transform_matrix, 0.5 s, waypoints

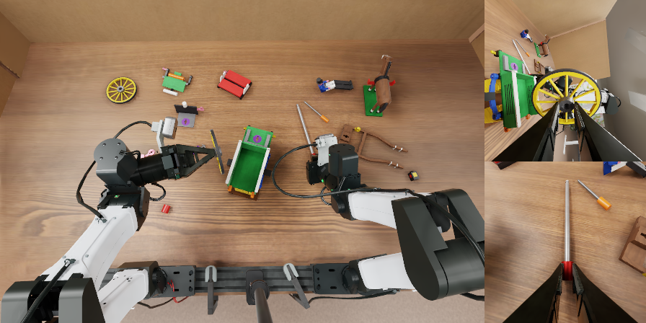R 330 -191 18, 68 13 -72, 17 -98 -1, 15. L 267 95 233, 26 -96 -3, -24 -10 96, 23. Camera 59 26 791, 32 0 -95, -2 -100 0
right matrix: 0.711 0.175 0.681 0.330 0.121 -0.985 0.126 -0.191 0.693 -0.007 -0.721 0.018; gripper: 0.015
left matrix: 0.934 -0.244 0.263 0.267 0.246 -0.096 -0.964 0.095 0.261 0.965 -0.029 0.233; gripper: 0.023

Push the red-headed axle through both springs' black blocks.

right matrix: 0.589 0.477 0.652 0.331 0.410 -0.872 0.267 -0.185 0.696 0.109 -0.710 0.105; gripper: 0.000
left gripper: 0.000
